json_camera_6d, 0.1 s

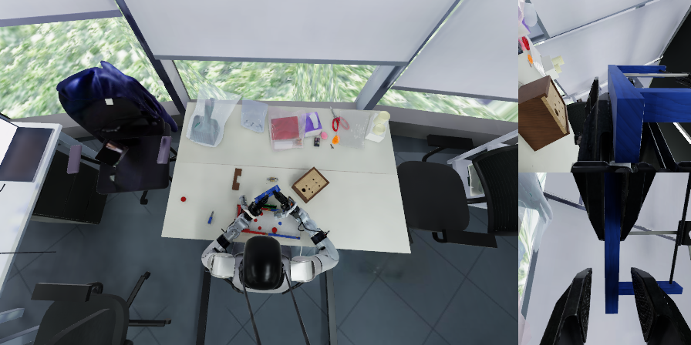R 70 87 968, -73 -68 -7, -4 15 -99, 33. L 35 110 973, 68 -72 -13, -5 14 -99, 10. Camera 1122, 1 -32 -95
{"right": {"position": [0.070, 0.087, 0.968], "rotation": [-0.684, 0.717, 0.135, -0.040, 0.148, -0.988], "gripper": 0.033}, "left": {"position": [0.035, 0.110, 0.973], "rotation": [-0.730, -0.681, -0.059, -0.047, 0.135, -0.990], "gripper": 0.010}}

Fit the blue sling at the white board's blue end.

{"right": {"position": [0.065, 0.083, 0.967], "rotation": [-0.684, 0.717, 0.136, -0.041, 0.149, -0.988], "gripper": 0.033}, "left": {"position": [0.035, 0.110, 0.973], "rotation": [-0.729, -0.682, -0.058, -0.048, 0.135, -0.990], "gripper": 0.000}}
